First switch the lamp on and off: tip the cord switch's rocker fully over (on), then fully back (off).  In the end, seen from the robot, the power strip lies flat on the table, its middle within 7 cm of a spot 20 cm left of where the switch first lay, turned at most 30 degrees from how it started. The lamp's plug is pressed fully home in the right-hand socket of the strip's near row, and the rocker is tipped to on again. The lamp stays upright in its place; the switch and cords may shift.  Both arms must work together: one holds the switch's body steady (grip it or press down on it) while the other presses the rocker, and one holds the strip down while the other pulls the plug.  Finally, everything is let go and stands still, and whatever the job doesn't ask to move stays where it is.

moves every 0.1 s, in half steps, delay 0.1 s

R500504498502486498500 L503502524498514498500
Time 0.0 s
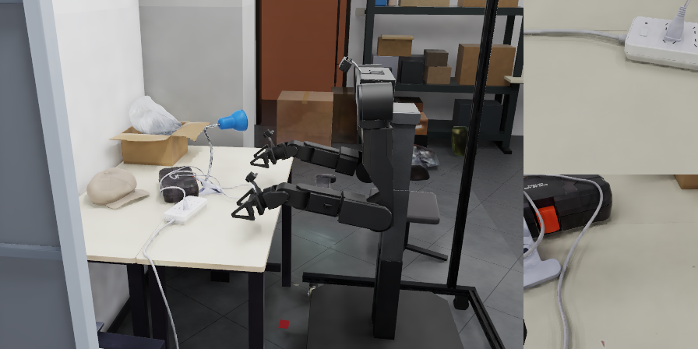C520 R488673772406532512513502599099e609674769 L474679659408538512513502599099e591674631

R499506492505470495500 L509508547493528495500
R501512504511466492492 L510508555491534493492
R500518502509466493492 L506504554491534495492
R497516496507466493492 L502500556492534497491
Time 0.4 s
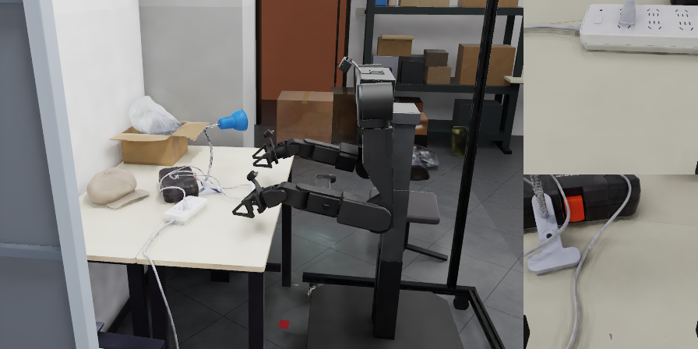C520 R489674770407535491490499599091e610671780 L477681670415543530535505593091e589673627

R496516499509466493500 L504502556491532495500
R494514501509466493494 L506510554491532493494
R494516501509466493495 L506512554491534493500
R494516501509466493493 L504512552491534493493
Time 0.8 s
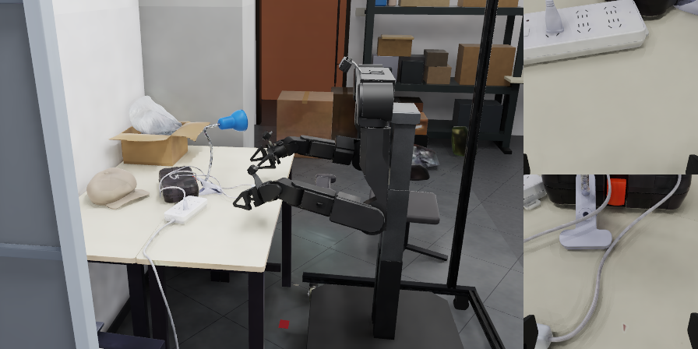C520 R489676768414540469464495593083e607665794 L479681682426548547558509581083e581671623

R496518501507466493500 L504512552491532495495
R496518503509466493494 L504514552491532495494
R496518503509466491500 L506516554491532491500
R494516503507466491493 L503514550491532493493
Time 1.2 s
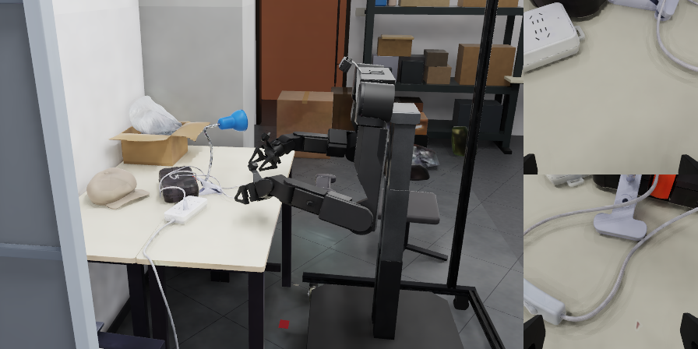C520 R490679767427546450440493580075e600658805 L481682694441554561576510564075e571669621

R492516503507468493495 L504510552491532493495
R495518505507468493494 L503516550489532492494
R496518503507466491500 L504514552491532493500
R495518505509468491493 L501516548491532493493
